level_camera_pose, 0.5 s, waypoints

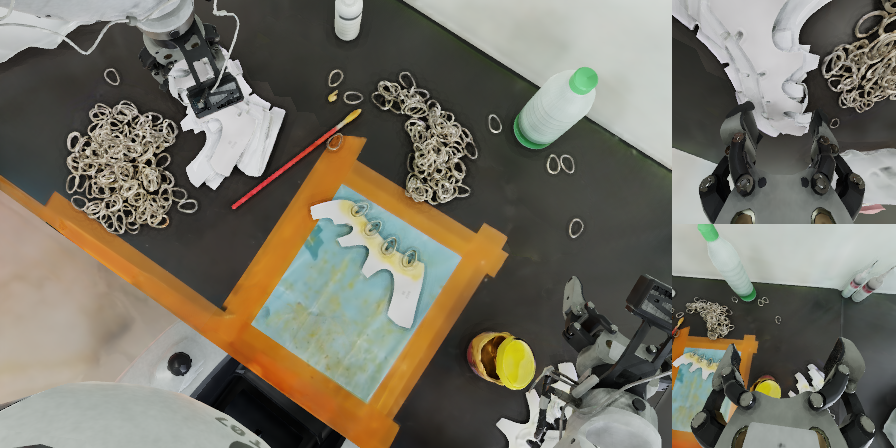R 327 716 20, 38 57 72, 88 0 -47, 120. L -216 877 365, -2 100 -9, -89 -6 -45, 69. Camera 927, 0 99 15, 100 0 0
R582679255538557572588500453120 L446719341498600491411494455069

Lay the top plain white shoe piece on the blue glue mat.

L445722341497600491411493456068
